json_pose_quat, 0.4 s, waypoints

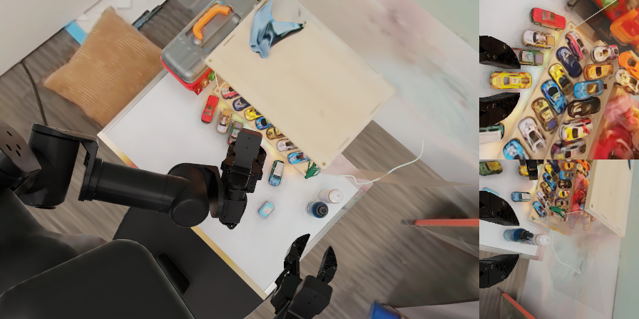R 253 -148 203, 72 21 -66, 32 -95 4, 44. L 301 108 41, 46 29 -84, 53 -84 0, 36. Camera 208 26 1097, 6 7 -100, 74 -67 -1
{"right": {"position": [0.253, -0.148, 0.203], "rotation": [0.048, -0.898, -0.155, -0.409], "gripper": 0.044}, "left": {"position": [0.301, 0.108, 0.041], "rotation": [0.079, -0.920, -0.267, -0.275], "gripper": 0.036}}

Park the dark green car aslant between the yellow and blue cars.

{"right": {"position": [0.233, -0.025, 0.117], "rotation": [0.092, -0.894, -0.310, -0.312], "gripper": 0.045}, "left": {"position": [0.290, 0.154, 0.156], "rotation": [0.023, -0.918, -0.117, -0.377], "gripper": 0.037}}
